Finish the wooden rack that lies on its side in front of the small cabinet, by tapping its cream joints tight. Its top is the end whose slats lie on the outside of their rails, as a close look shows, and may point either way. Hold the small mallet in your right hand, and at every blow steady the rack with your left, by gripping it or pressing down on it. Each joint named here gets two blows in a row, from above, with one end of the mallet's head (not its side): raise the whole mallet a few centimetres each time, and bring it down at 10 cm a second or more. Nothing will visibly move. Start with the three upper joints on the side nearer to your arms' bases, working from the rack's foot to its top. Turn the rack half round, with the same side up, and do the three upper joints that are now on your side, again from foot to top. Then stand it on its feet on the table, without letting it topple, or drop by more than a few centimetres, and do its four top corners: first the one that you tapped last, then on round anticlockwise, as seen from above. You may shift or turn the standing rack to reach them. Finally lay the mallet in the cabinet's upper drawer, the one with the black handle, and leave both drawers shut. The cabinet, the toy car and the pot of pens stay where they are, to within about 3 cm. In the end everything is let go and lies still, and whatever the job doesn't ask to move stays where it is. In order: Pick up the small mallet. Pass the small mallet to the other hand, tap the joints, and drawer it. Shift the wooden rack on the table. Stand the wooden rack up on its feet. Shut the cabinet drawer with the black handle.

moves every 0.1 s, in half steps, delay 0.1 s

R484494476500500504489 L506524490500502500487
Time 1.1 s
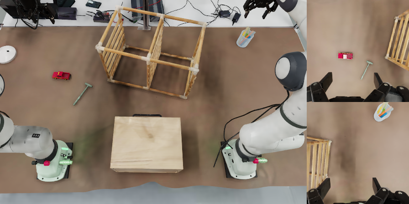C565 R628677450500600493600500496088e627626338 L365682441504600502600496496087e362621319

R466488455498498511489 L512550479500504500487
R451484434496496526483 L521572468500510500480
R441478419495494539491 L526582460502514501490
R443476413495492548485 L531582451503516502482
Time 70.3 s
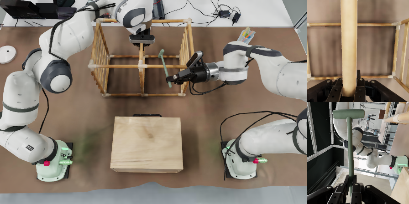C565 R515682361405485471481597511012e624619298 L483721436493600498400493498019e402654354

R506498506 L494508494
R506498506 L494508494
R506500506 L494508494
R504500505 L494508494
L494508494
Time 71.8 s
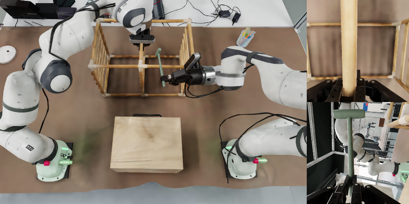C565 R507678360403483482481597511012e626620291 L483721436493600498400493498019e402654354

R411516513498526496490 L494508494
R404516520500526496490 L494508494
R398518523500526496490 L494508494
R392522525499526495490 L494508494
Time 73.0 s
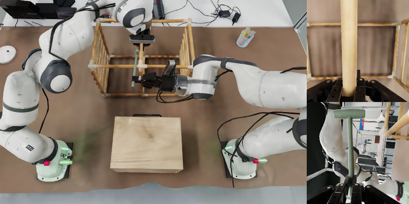C565 R477682361401485504485598510012e616619301 L483721436493600498400493498019e402654354

R518606506472502500490 L494508494
R522606506469502501490 L494508494
R511540509487504502490 L494508494
R497472512506508501490 L494508494
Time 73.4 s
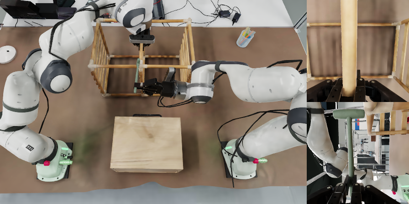C565 R479695361401485504485599499012e613620307 L483721436493600498400493498019e402654354

R489430514519510495490 L494508494
R483398513529512494490 L494508494
R494446506516510493490 L494508494
R509506496500506493490 L494508494
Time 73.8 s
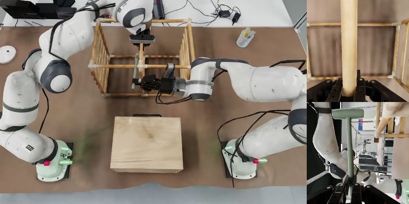C565 R477686363401483504484598506012e614620306 L483721436493600498400493498019e402654354

R522566494484504495490 L494508494
R527602497475502495490 L494508494
R528610500470502499490 L494508494
R513544505487504499490 L494508494
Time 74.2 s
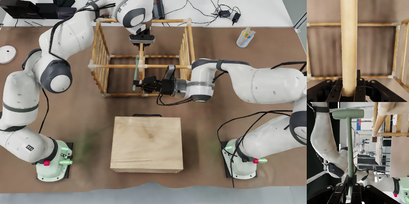C565 R478692361401486504486599502012e614619306 L483721436493600498400493498019e402654354

R498474511504508500490 L494508494
R463428515518510497490 L494508494
R432398513529512494490 L494508494
R411416505525510494490 L494508494
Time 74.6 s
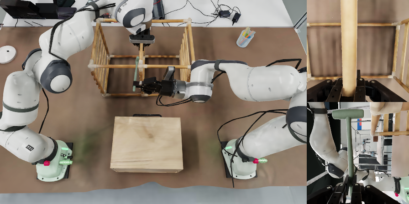C565 R476690362401484504484599503012e612620308 L483721436493600498400493498019e402654354

R401448499516508493490 L494508494
R406484498508508495490 L494508494
R404510506501508494490 L494508494
R398522512499508495490 L494508494
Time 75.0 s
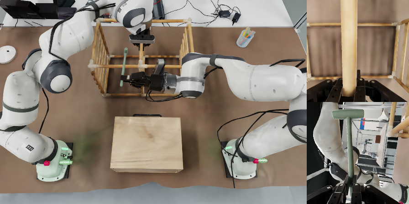C565 R464679361401484503484598512012e611620309 L483721436493600498400493498019e402654354

R398524516499508495490 L494508494
R391520515499508495490 L494508494
R390518514499508495490 L494508494
R394516510499506495490 L494508494
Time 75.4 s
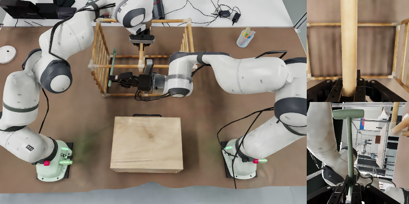C565 R451680361401484504485598512012e604623318 L483721436493600498400493498019e402654354

R391514508499506495490 L494508494
R390514509499506495490 L494508494
R393514509499506495490 L494508494
R391512508499506495490 L494508494
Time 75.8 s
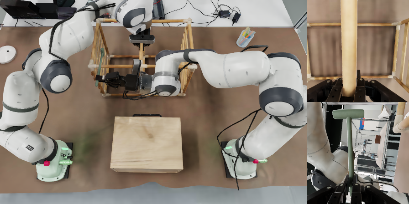C565 R437680361401484504485598513012e596628327 L483721436493600498400493498019e402654354

R390512509498506496490 L494508494
R394512510498506496490 L494508494
R408512511499508495490 L494508494
R422514510499508495490 L494508494
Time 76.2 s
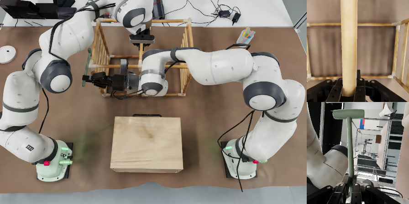C565 R423680361401484504484598513012e587635333 L483721436493600498400493498019e402654354

R447512511499506495490 L494508494
R467510508499506495490 L494508494
R488538509490504494490 L494508494
R503566506482502494490 L494508494
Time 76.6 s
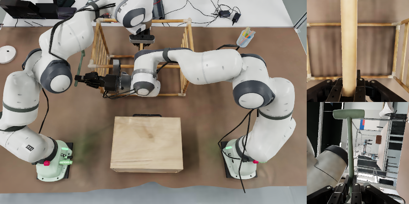C565 R416681362402483504484598512012e581640336 L483721436493600498400493498019e402654354

R512588503473502495490 L494508494
R518600501469500498490 L494508494
R525600501467500501490 L494508494
R514534504486502501490 L494508494
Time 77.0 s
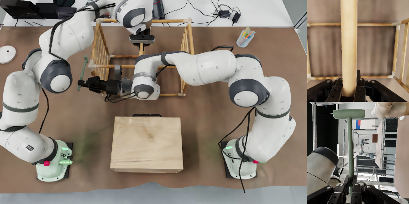C565 R417693361401486505486599503012e580643339 L483721436493600498400493498019e402654354

R501466505503506499490 L494508494
R492424505516508493490e518476485 L494508494
R485394505526508492490e519472476 L494508494
R496440500512506491490 L494508494
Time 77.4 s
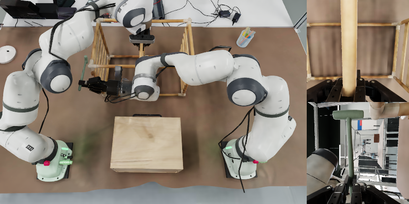C565 R416691362402483505483598505012e579644340 L483721436493600498400493498019e402654354

R511504497495502492490 L494508494
R524564495482500494490 L494508494
R528600496474500494490 L494508494
R531606499469498498490 L494508494
